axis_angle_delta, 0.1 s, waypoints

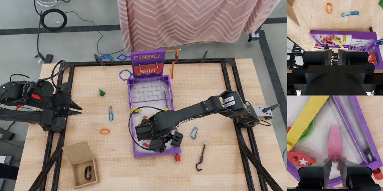R -69 -41 58, 9 1 -100, -41 -91 -4, 12. L 0 291 218, -1 -72 -70, 100 -1 -1, 13. Camera -312 22 997, 43 1 -90, -2 -100 -2

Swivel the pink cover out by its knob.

right position: -0.5 -2.0 0.0; rotation: -0.09 -0.02 1.00 19.9; gripper: 1.1
left position: 0.0 0.0 0.1; rotation: 0.04 0.09 1.00 0.4; gripper: 1.3
